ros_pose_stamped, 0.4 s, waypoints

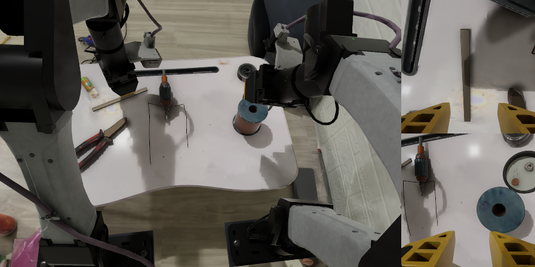R 271 -161 171, 42 29 -86, 1 -95 -31, 29. L 386 130 75, -1 1 -100, -93 -37 1, 39. Camera -28 9 646, 42 -8 -91, -10 -99 4
right_pose: {position: {x: 0.2711, y: -0.1611, z: 0.1711}, orientation: {x: -0.964, y: 0.030, z: -0.211, w: 0.156}}
right_gripper: {position: 0.0285}
left_pose: {position: {x: 0.3860, y: 0.1305, z: 0.0752}, orientation: {x: 0.826, y: -0.563, z: -0.007, w: 0.001}}
left_gripper: {position: 0.0394}

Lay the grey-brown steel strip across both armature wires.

right_pose: {position: {x: 0.2711, y: -0.1611, z: 0.1711}, orientation: {x: -0.964, y: 0.030, z: -0.212, w: 0.156}}
right_gripper: {position: 0.0297}
left_pose: {position: {x: 0.3920, y: 0.1319, z: 0.0752}, orientation: {x: 0.825, y: -0.565, z: 0.004, w: -0.002}}
left_gripper: {position: 0.0403}
